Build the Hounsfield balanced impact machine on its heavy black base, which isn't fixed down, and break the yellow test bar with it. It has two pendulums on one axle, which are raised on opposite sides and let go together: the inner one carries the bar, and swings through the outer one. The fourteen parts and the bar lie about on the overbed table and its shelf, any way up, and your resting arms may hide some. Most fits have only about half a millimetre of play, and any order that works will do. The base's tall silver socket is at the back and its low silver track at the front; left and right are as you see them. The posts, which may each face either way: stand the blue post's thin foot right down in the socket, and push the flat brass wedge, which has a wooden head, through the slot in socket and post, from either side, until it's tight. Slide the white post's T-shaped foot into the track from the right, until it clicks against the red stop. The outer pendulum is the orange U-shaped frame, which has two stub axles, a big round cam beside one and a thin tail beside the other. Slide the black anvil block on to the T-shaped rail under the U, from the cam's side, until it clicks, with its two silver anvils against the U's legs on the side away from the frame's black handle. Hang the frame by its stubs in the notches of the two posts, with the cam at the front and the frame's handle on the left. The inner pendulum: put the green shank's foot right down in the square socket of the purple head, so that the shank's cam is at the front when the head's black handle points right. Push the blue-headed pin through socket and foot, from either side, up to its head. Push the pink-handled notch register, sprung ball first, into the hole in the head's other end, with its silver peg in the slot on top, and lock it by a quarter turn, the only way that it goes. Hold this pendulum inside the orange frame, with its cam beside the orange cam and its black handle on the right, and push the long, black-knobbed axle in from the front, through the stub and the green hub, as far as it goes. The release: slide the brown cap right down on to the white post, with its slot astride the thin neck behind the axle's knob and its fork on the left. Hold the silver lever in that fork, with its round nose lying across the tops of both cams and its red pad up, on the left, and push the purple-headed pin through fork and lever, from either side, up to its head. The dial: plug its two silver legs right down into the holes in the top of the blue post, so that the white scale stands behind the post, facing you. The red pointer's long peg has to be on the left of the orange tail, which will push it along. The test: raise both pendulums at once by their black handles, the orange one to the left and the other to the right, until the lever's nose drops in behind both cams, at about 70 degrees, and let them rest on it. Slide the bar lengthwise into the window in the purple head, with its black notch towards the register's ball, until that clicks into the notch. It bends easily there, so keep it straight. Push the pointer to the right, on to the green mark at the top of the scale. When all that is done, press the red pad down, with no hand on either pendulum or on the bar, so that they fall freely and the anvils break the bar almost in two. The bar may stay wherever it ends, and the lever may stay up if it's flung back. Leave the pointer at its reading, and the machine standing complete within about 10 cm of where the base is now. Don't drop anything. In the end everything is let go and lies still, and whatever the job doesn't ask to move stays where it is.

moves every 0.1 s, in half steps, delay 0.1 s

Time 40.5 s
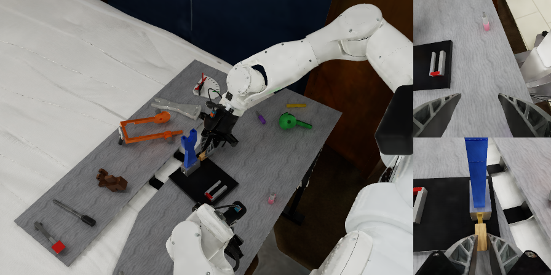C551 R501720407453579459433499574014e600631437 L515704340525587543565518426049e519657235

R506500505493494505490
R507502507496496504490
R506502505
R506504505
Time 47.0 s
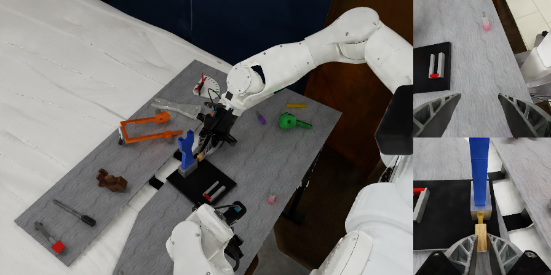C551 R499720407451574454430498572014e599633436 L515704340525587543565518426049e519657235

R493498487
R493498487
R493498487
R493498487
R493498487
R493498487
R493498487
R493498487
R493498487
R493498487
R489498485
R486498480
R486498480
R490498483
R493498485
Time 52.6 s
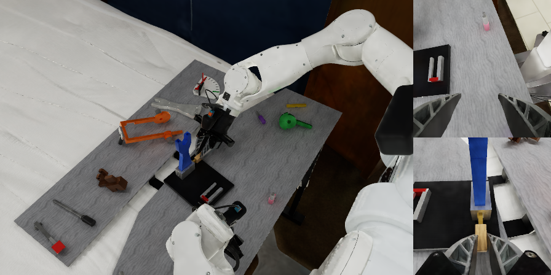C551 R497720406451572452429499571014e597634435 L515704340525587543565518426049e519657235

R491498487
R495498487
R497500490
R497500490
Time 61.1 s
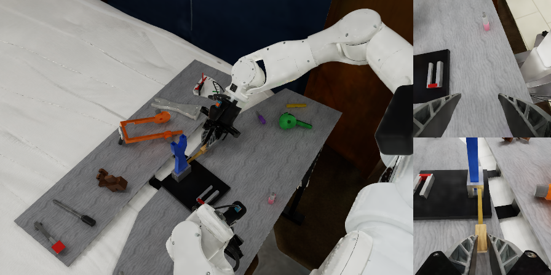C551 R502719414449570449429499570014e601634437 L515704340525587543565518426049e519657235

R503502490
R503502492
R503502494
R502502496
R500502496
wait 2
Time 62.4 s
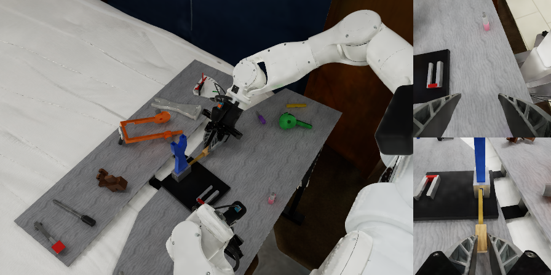C551 R503720412450568446428502569014e602635437 L515704340525587543565518426049e519657235

R501500506
R501498506
R499498506
R499500506
R500500504
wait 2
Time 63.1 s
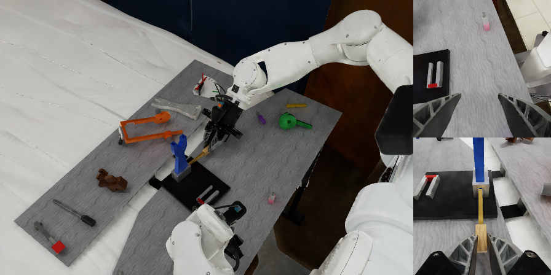C551 R503720412450568447428502570014e602635437 L515704340525587543565518426049e519657235

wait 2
R496500498
R493500493
R495500493
R493500491502498498490
R491500489
R491498491
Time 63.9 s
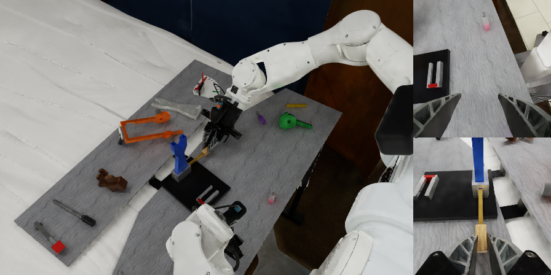C551 R502720411451569447428502569014e601635437 L515704340525587543565518426049e519657235

R494498495
R496498498
R496498498
hold
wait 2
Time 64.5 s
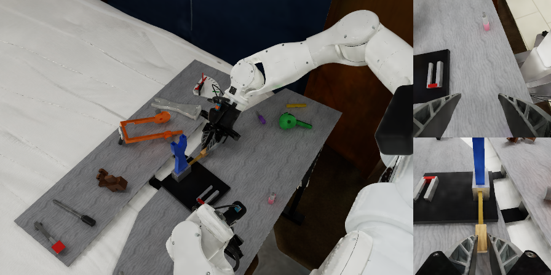C551 R502720411451569447428501569014e600635436 L515704340525587543565518426049e519657235

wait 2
R493500491
R484500482
R486498484
R487500487498500502490
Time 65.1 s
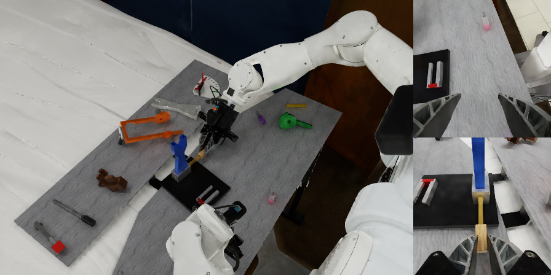C551 R500720408451569447428501569014e598635436 L515704340525587543565518426049e519657235

R487500487
R488500485
R493500491
R493500491
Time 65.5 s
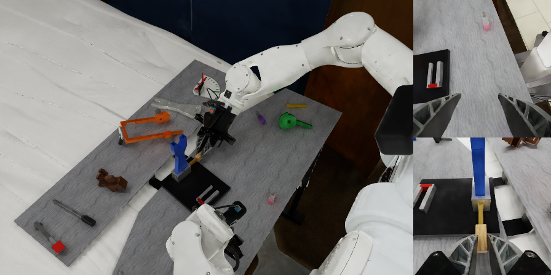C551 R498720406450569447428501569014e597635435 L515704340525587543565518426049e519657235

R491500491
R491500489
R491500489498502502490
R491500489
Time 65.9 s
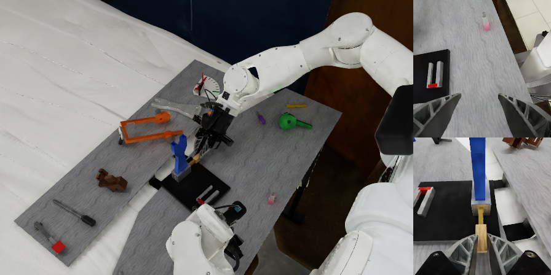C551 R496720405450568447428501569014e596636435 L515704340525587543565518426049e519657235

R495500493
R496500498
hold
hold
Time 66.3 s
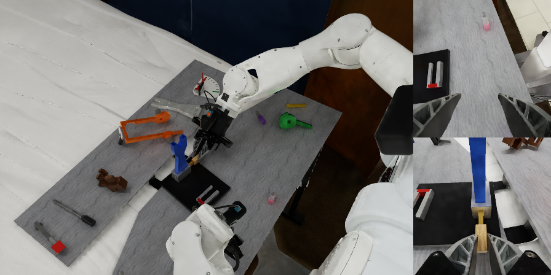C551 R496720404450568447428502570014e595636435 L515704340525587543565518426049e519657235

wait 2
R495498493
R491498491
R487498487498498502490
R488498485
R488498483
R488498481
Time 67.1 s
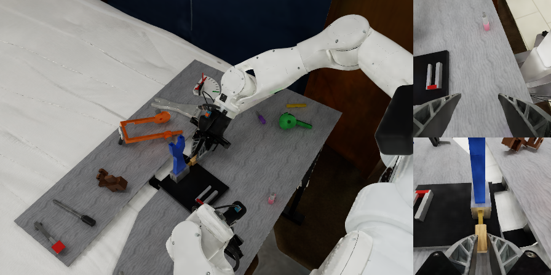C551 R494720403449568446428501570014e594636434 L515704340525587543565518426049e519657235

R490498481
R495498485
R497498488
R499498488
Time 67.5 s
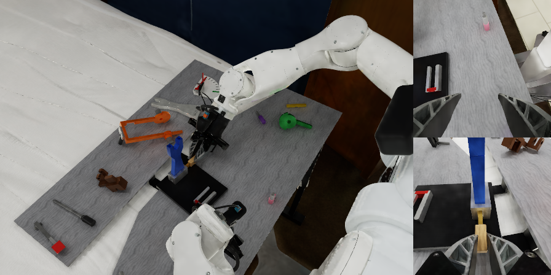C551 R493720402449567446428501570014e593637434 L515704340525587543565518426049e519657235

R499498488
R499498488
R499498488
R499498488
R499498488
R499498488
R499498488
R499498488
R499498488
R499498488
R499498492
R499500494
R499498494
R498498496
R501496494
R501494492
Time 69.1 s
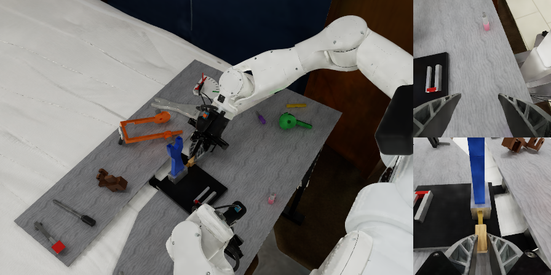C551 R493720402449567446428502569014e593637434 L515704340525587543565518426049e519657235

R503494492
R503494490
R505498490
R505500488
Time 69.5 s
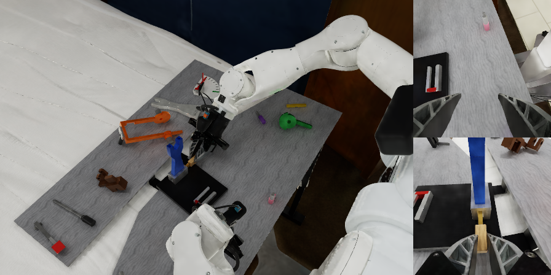C551 R493720402449567447429501570014e593637434 L515704340525587543565518426049e519657235

R503502490
R503504490
R501504492
R499504494
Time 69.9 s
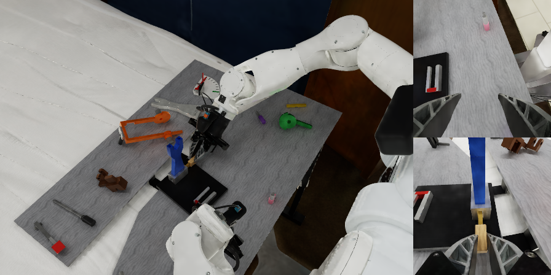C551 R493720402449567446428501570014e593637434 L515704340525587543565518426049e519657235

R498502496
R498500496
R495500491498498502490
R491498489496494504490
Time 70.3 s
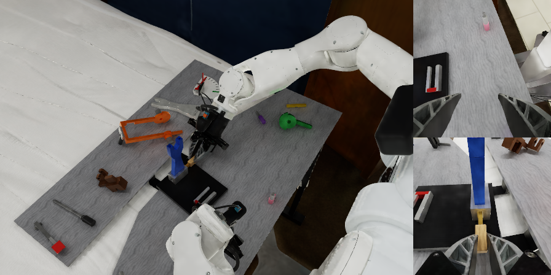C551 R492720402449567445428502569014e593637434 L515704340525587543565518426049e519657235

R493498489496496502490
R495500491
R499500492
R499500492
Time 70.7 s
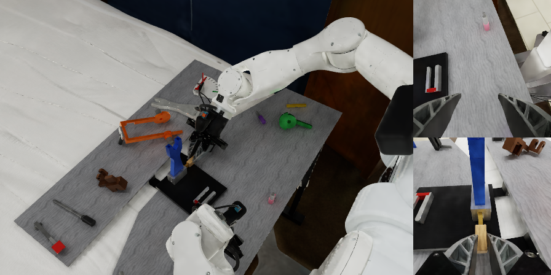C551 R492720402450566444427502568014e592638433 L515704340525587543565518426049e519657235

R499500492
R499500492
R499500492
R499500492
R499500492
R499500492
R499500492
R499500492
R499500492
R506500501
R513500507
R518500516498498502490
R522502522
R523506527
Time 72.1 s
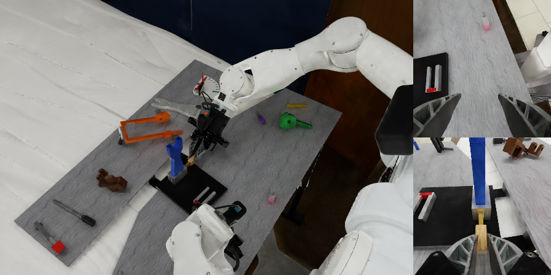C551 R494719404449564442426502567014e594637434 L515704340525587543565518426049e519657235

R524506525
R522506524500500500490
R518504522
R514504520
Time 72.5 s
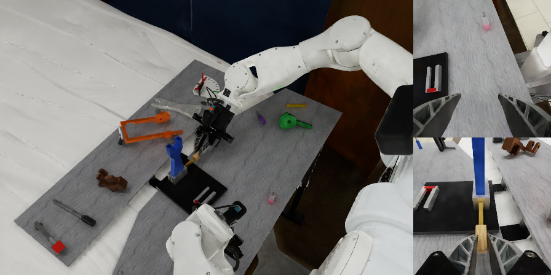C551 R497719407449563442426502567014e596637435 L515704340525587543565518426049e519657235

R511504513
R511504513
R511504515500500500490
R512504515
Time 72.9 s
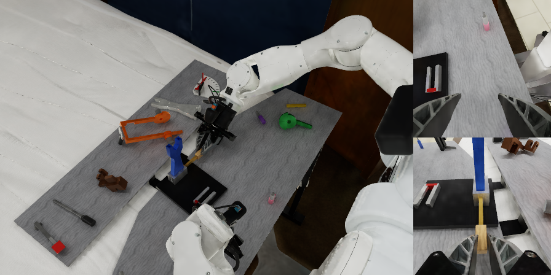C551 R498719409449563441425502567014e597637435 L515704340525587543565518426049e519657235

R512504515
R511504513
R507506509
R505506507
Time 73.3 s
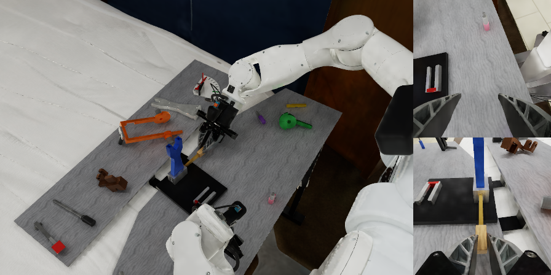C551 R499719410449563441425502567014e598637435 L515704340525587543565518426049e519657235

R503504506
R503504506
R505506507
R503504506
R502502502
hold
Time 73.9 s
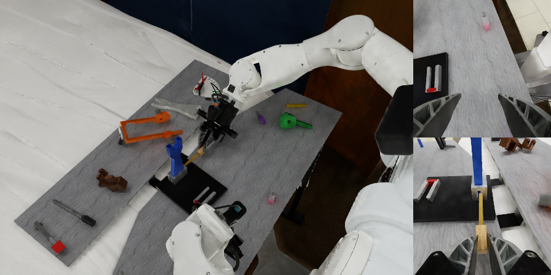C551 R500720412449563442426502567014e598637435 L515704340525587543565518426049e519657235

hold
hold
R502500496498498502490
R504500496497498506490
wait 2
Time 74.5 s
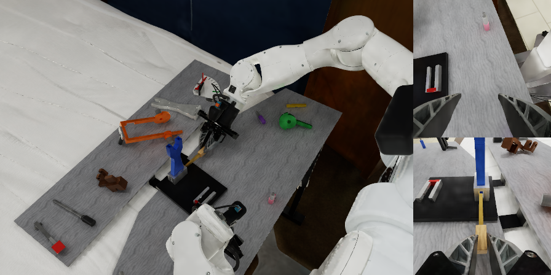C551 R500720411448562441425501566014e598638435 L515704340525587543565518426049e519657235

hold
hold
hold
hold
hold
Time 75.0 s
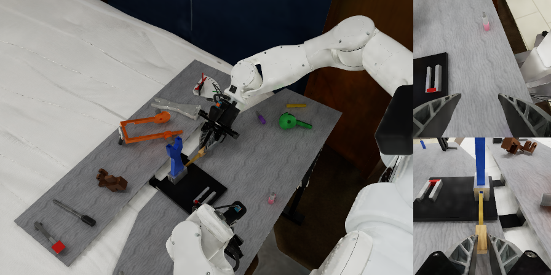C551 R500720411448561441425501566014e599638435 L515704340525587543565518426049e519657235

R496500496
R493500493
R493500491
R493500491
R491500489
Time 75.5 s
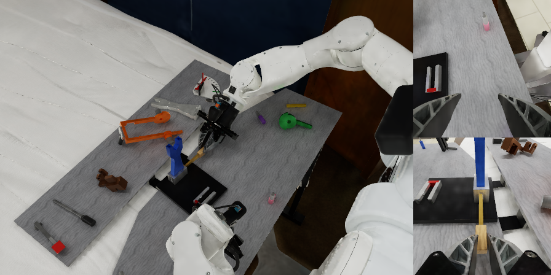C551 R499720410448561441425501566014e598638435 L515704340525587543565518426049e519657235

R493500491
R497500494
hold
hold
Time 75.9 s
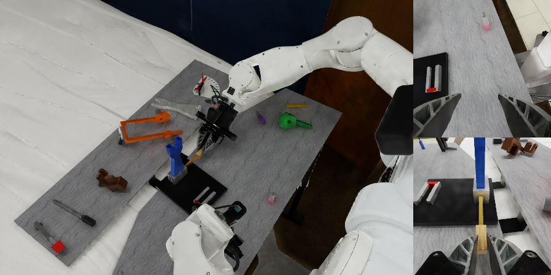C551 R499720409448561441425501566014e597638435 L515704340525587543565518426049e519657235

R491500489
R482500478
R478498476
R482498478
R486500482
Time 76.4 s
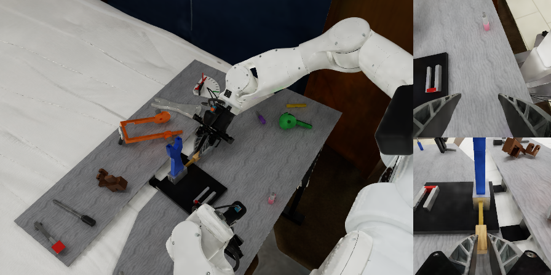C551 R495720406448561441425501567014e595639434 L515704340525587543565518426049e519657235

R491500489
R493500491
R493500491
R491500489
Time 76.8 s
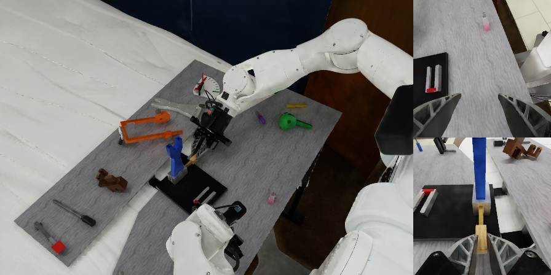C551 R494720404448561441425501566014e594639434 L515704340525587543565518426049e519657235

R489498487
R491500489498500500490
R495500491
R498500496
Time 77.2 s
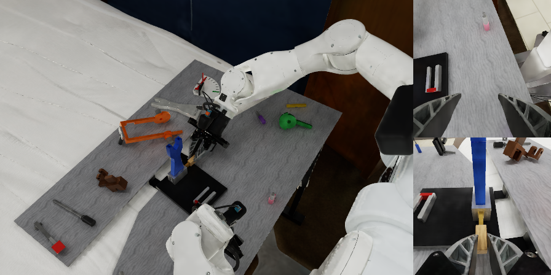C551 R492720402448561440425501567014e593639433 L515704340525587543565518426049e519657235

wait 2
R495500493
R491500489
R491500489
R489500487
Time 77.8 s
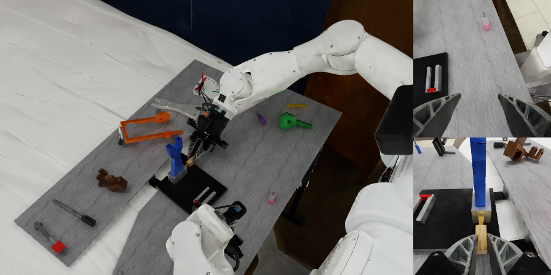C551 R491720402448561440425501567014e592639433 L515704340525587543565518426049e519657235

R488500483
R488500481
R490500483498500502490
R493500485
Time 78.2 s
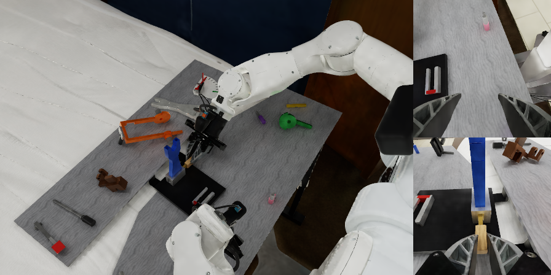C551 R490720401447561441426501567014e591639433 L515704340525587543565518426049e519657235

R497500488
R497500490
R497500490
R497500490
R497500490
R499500490
R499500490
R497500490
R497500490
R499500490
R499500490
R499500490
R506500499
R513500507
R519500514498496500490
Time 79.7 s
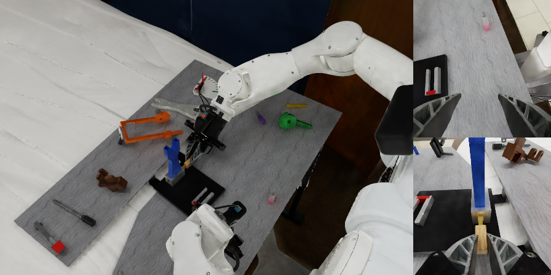C551 R490719401447560440426501567014e591640433 L515704340525587543565518426049e519657235

R522502522
R521502526
R521504526
R520504524500498500490
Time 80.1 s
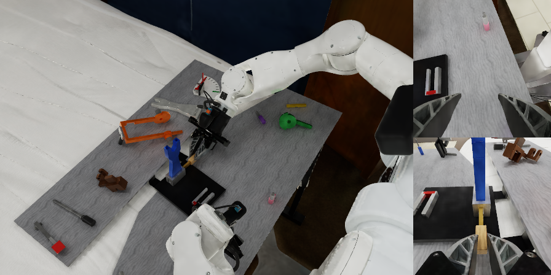C551 R494719405448560439425502566014e593639433 L515704340525587543565518426049e519657235

R516502522
R514502518
R509502511
R507502511
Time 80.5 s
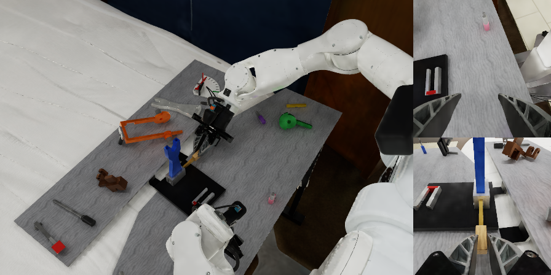C551 R496719407448559438424502565014e595639434 L515704340525587543565518426049e519657235

R509502511
R511502515500498500490
R511502515
R509502511
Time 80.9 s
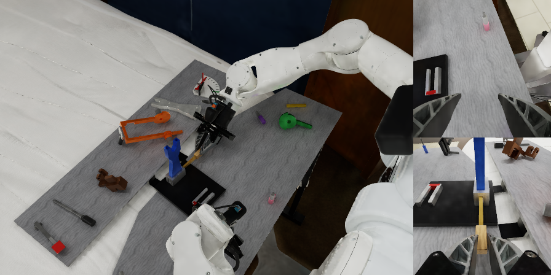C551 R497719409449559438423502564014e595639434 L515704340525587543565518426049e519657235

R505502507
R504502504
R502502504
R502502504
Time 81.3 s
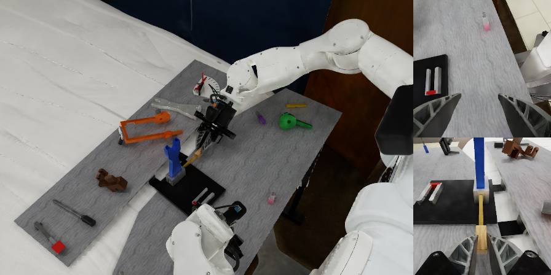C551 R498719410449559438424502564014e596639434 L515704340525587543565518426049e519658235

hold
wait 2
R502500498502502500490 L470512517496498498500
R504498498506502499490 L442524534492494497500
R504496500 L418530550490490495522
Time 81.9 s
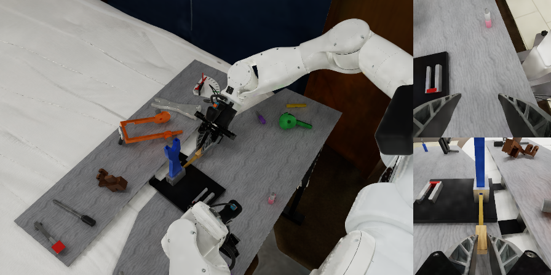C551 R498720410449561439424501565014e596639434 L510707343525588541567515427049e516660241

R498494502 L412532555490490495522e449524583
R498498502 L407532559490490495523e447508585
L406534557488492495511
L410534555488492495506
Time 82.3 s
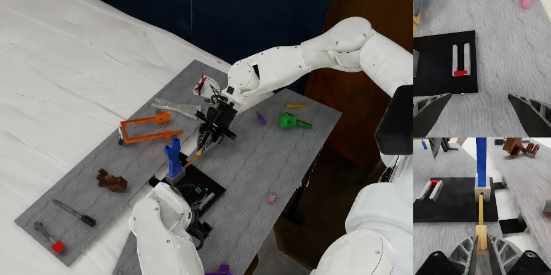C551 R498720410449561440424500565014e597638435 L491714354527590536572507431079e507665257

L414532555490490495500
L437528546492492495500e467482569
L456528536494494497500e472476553
L477526524
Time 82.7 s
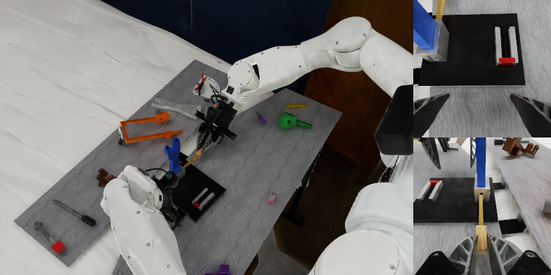C551 R498719410449561440424500565014e597638435 L478720363527591532576501435080e501665272

L500522520
L507518515
L507514511e491486505
L506510505e490484499
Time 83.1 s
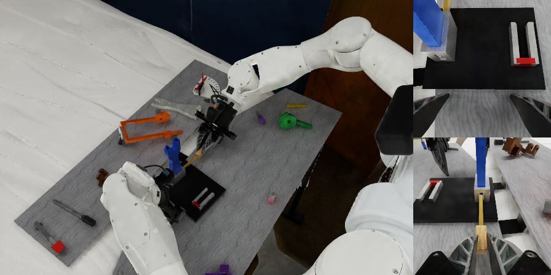C551 R498719410449561440424500565014e597638435 L479724367528590533576500435080e500664276

L498504496
hold
hold
hold
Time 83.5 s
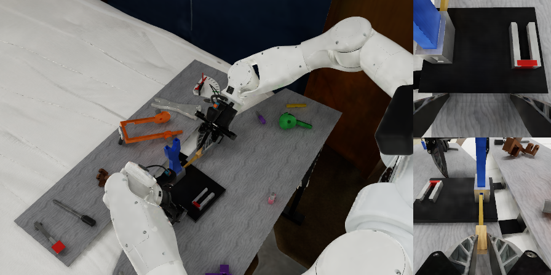C551 R498719410449561440424500565014e597638435 L479724367527591532576500435080e499663276

R495498493 L502500500498500498500
R487498487498502500490 L504500502
R480498478 L504500504
R477498471 L504500502
R479498474 Le490482497
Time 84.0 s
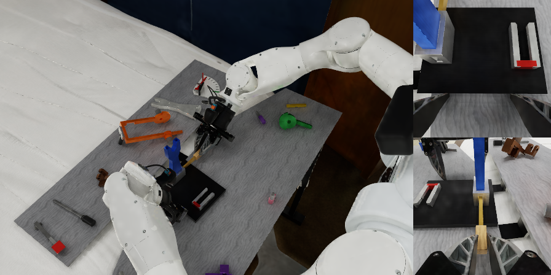C551 R496719407448561440425501566014e595638434 L479724367528591531576499435080e499663276

R480498476 Le488478497
R484498480 L494500497
R489500487
R493500489
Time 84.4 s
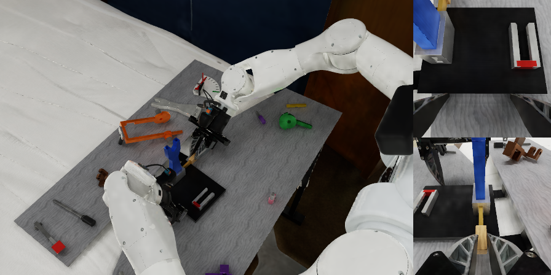C551 R493719404448561440425501566014e593639433 L479724367528591531576499434080e498660276

R491500489
R489500487 Le490480495
R489500485 Le490480495
R489500487 L496500496
